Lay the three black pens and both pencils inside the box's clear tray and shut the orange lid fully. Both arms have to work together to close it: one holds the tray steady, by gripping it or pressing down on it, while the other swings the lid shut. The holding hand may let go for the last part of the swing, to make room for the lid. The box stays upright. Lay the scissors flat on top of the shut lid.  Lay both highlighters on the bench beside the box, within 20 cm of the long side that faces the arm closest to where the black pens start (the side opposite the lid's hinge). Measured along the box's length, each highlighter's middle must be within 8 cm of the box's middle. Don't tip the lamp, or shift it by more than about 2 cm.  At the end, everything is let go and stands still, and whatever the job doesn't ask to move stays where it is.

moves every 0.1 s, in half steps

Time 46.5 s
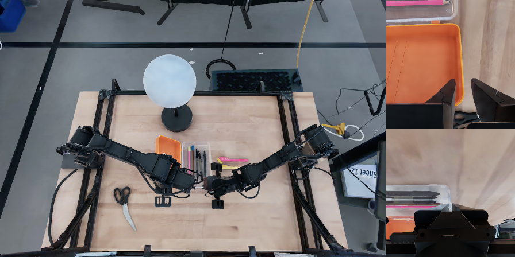C566 R508751293432573500499499400004 L470723294502600504501504400017

L441458512502500419500
L454496513499500449500
L440522517502500446500
L442554529501500435500
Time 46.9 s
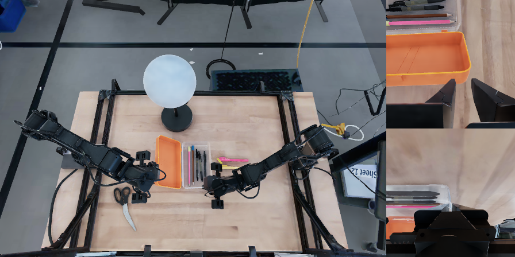C566 R508751293432573500499499400004 L459722297545589504502504400017

L449592537501500426500
L492596543499500449500
L524588539502502467500
L546524535500500482500
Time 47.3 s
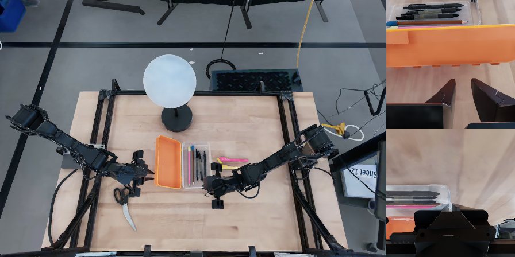C566 R508751293432573500499499400004 L457739305571570504503503400017

L547474525499500492500
L559436517
L567426511
L584432504
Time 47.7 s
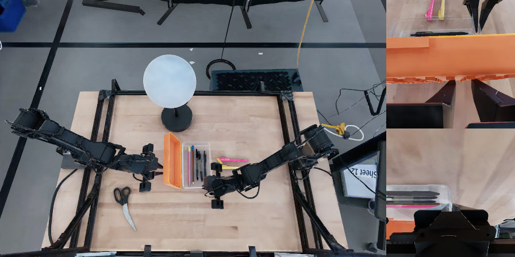C566 R508751293432573500498499400004 L471728308573568504503502400017

L592450504
L585474500
L575488499
L549500498
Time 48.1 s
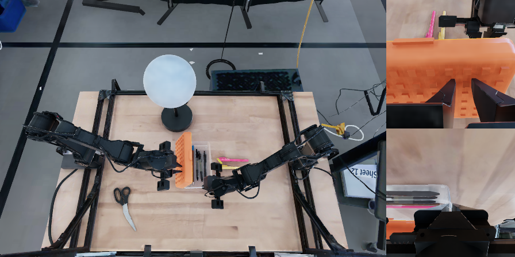C566 R508751293432573500498499400004 L487723309573568504504502400017

L531500501
L513504501
L504502498
hold
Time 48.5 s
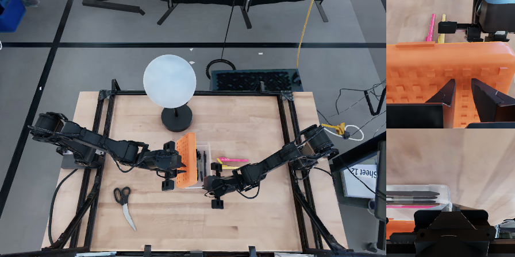C566 R508751293432573500498499400004 L490723309573568504504502400017

hold
R500500500500500500523
R502500501500500500523
R514478499500500500518 L513504501500500506500
R527456500 L528508501501500511500
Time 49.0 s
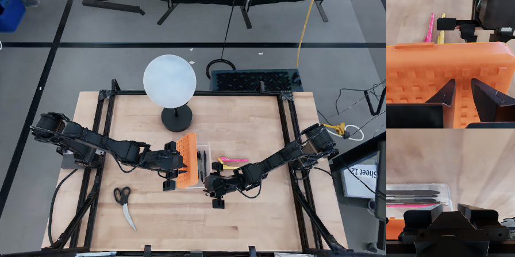C566 R510749293432573500498498400025 L492724308571570504504502400017

R554428499 L543512500500500516500
R572414499 L547520501500500518500
R598426498 L552530501500500521500
R610438498 L554536499500500524500
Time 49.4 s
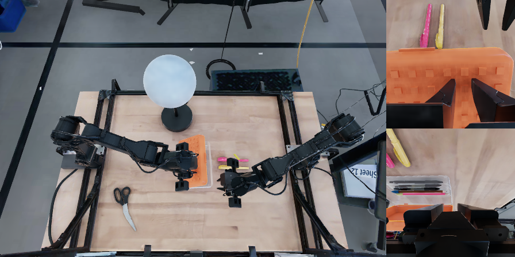C566 R526733292432573500498499400025 L501729308561579504504502400017

R618448499 L545544500500500524500
R618450499 L540546500500502521500
R602456499 L531544501501500514500
R586462498 L521540500499500510500
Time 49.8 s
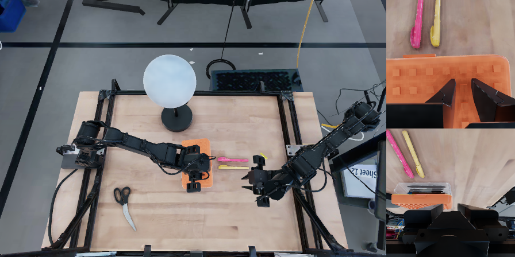C566 R545725292431573500499499400025 L508737309551586503503502400017

R564472500 L514532499499500507500
R545478500 L513524498
R521486500 L508510499
R506494500 L501506498
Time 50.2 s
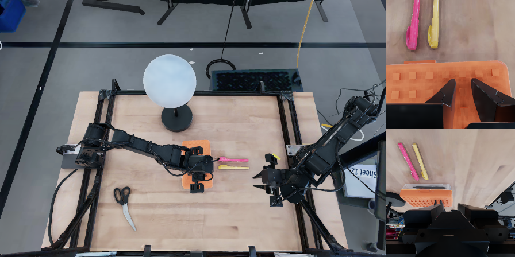C566 R555720292431572501498500400025 L511741308549587503503502400017

L497506500
L499504502
L497504500
L497504500
L497506500
L498504499
L499504502
hold
L497504500
L497506500
L499504502
L498504499
L496506502
L498504499
L497474500502502501537
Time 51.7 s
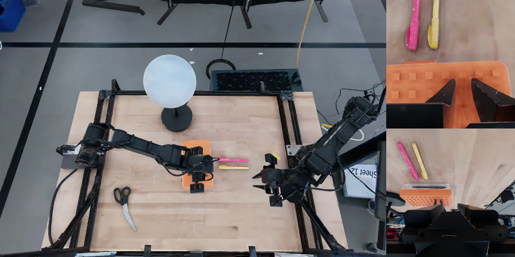C566 R554720292431572501498499400025 L510741309549587503503502400023

L496442499500502503537
L450440481508518509525
L407452464515534516506
L372490452520546520500
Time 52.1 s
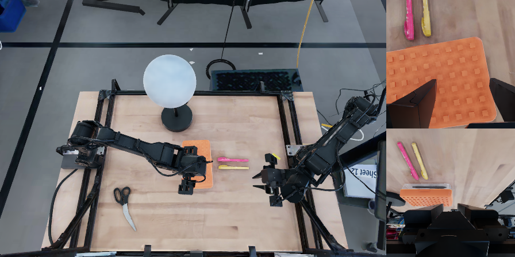C566 R554720292431572501498499400025 L498731304542591502487509401054

L365512451518548521500
L361524450517552523500
L363522450516552522500
L363522450511554520500
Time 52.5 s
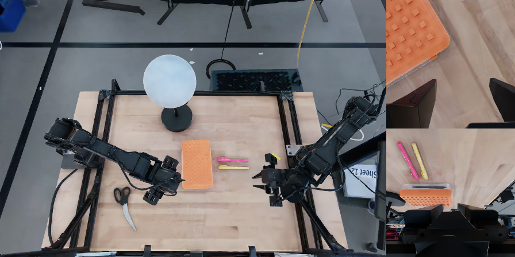C566 R554720292431572501498499400025 L471734294527596500451514414054

L363522450511554520500
L361524450508556521500
L362524451506556521500
L377520456503550518500
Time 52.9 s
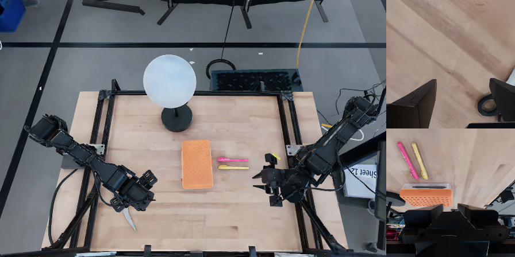C566 R554720292431572501498499400025 L446738286514599497424509436054

L385518458500546516500
L416512469499534510500
L439510479501526508500
L471502488500512503500
